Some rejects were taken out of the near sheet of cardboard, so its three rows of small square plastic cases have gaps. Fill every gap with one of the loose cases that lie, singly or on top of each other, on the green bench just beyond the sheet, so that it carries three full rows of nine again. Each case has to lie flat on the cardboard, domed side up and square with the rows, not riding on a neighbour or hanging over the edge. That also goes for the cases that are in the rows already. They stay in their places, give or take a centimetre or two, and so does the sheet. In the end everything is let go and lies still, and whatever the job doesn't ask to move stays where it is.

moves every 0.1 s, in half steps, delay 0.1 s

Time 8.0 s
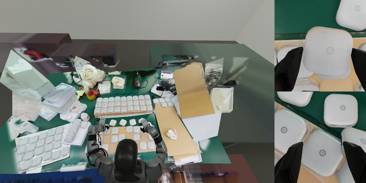C549 R517744353466583545582502557054e551712297 L427742346502593537600501492065e421706293

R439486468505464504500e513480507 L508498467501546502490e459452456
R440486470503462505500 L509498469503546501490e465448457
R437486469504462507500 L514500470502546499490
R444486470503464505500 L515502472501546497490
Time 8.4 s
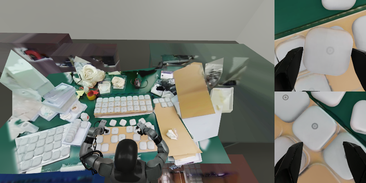C549 R508744347458583537569503573054e553710297 L429742339512593535593501465065e415698286

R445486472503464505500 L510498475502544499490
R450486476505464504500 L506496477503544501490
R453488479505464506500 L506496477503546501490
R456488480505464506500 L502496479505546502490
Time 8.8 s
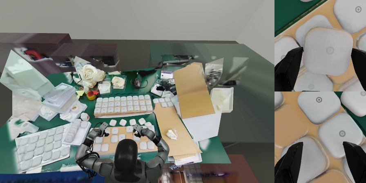C549 R500744341451583526552504585054e553708299 L431743335523593529580499440065e413693282

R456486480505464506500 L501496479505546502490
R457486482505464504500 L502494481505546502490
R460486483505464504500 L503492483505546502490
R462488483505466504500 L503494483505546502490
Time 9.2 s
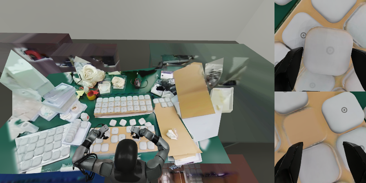C549 R493743336446582515533504594054e552706300 L432743330531592523561499421065e412690279

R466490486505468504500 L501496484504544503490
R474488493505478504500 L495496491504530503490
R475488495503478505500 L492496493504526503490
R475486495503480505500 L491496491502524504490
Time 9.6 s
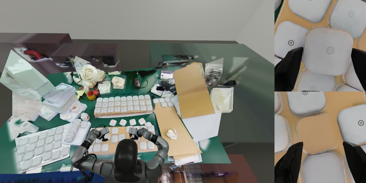C549 R490744333444583508520504598054e551704302 L434743328536592516543499410065e412688278

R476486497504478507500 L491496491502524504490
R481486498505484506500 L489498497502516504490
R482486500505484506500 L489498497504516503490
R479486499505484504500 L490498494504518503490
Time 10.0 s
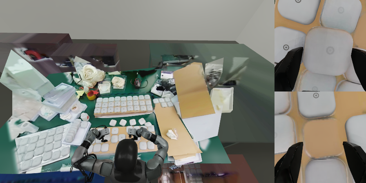C549 R487744331443582501510505599054e550703303 L434742326538592511530499405065e412688277

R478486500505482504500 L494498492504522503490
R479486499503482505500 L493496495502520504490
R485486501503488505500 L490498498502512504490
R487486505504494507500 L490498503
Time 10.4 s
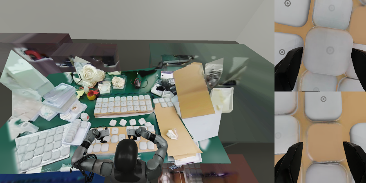C549 R485744330443582496500505600054e549702304 L435743325540592506516500401065e412689277

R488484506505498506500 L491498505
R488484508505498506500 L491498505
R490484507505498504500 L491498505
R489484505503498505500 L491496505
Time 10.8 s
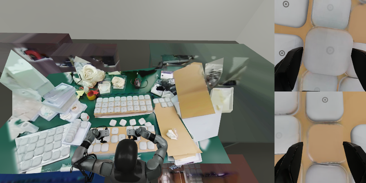C549 R485744330443582496499505600054e549702304 L434743325539592506516500401065e412689278

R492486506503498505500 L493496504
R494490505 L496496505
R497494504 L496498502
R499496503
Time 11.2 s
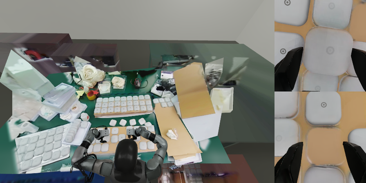C549 R484743330441581496498504600054e549702304 L434742325539592507516501401065e412689277

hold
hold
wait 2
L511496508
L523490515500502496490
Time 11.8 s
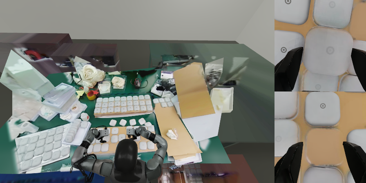C549 R484742331441581496498503600054e549702304 L433742325539592507517501401065e412689278

L543492527501502493490
L557498532499504489490
L567504538497504490490
L566508536496504493490
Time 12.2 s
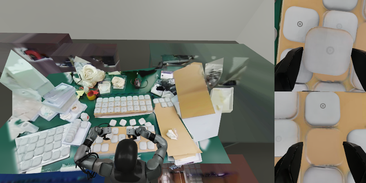C549 R484742331441581496498503600054e549702304 L444740332546589508513502401065e414695283

L559510537496504493490
L558512533498504492490
L555512533498504492490
L550510531498504492490
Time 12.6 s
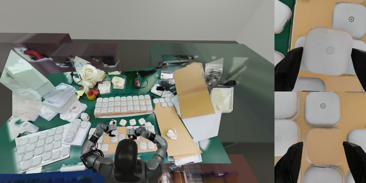C549 R484742331441581496498503600054e549702304 L453741338550586507512501401065e418701290

L533506521500504496490
L529506517500504496490
L528504515502506495490
L533502517501506493490
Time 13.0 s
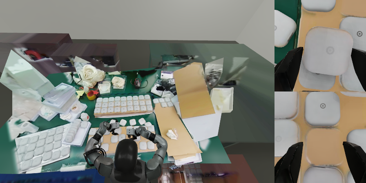C549 R484742331441581496498503600054e549702304 L459743342553584506511500401065e422704295

L524500512
L523500510501504497490
L521500510501504497490
L522500509502504495490
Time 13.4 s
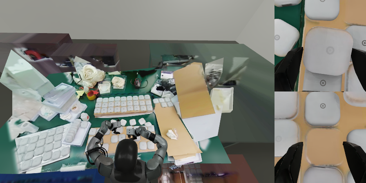C549 R484742331441581496498503600054e549702304 L462743344556583505510500400065e424705297

L521498510503506496490
L523498510503506496490
L521498510503506496490
L516498505
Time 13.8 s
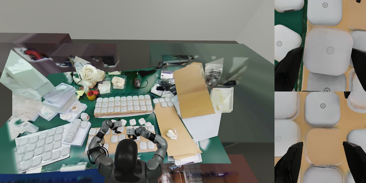C549 R484742331441581496498503600054e549702304 L464744346558581505509500400065e426706299

L513496503
L512496501
L511496499
L512496501
L512496501
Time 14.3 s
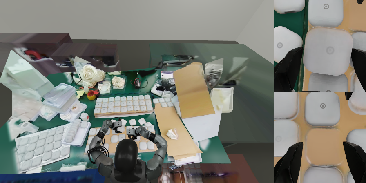C549 R484742331441581496498503600054e549702304 L465744346559581505508500400065e426706299

L507496501
L504498500
hold
hold
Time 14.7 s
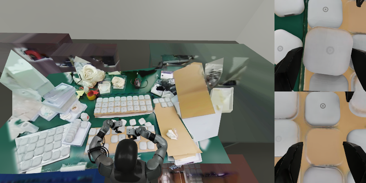C549 R484742331441581496498503600054e549702304 L466743346559581505507501400065e427706300

hold
hold
R506498504499504498521 L500502500499496507490
R512494510499508498521 L502502499499492516490
R523492518498516496513 L502506499498488521490
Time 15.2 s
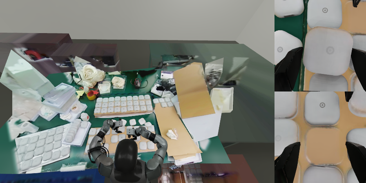C549 R485742331442581497500504600067e549702304 L466743346557582505507501400065e427706300

R529490521496520497500 L500510500498486523490
R536492526496522497500 L496516500498484523490
R539492527495522498500 L497518499498486523490
R541494528495524498500 L496524500497490517490
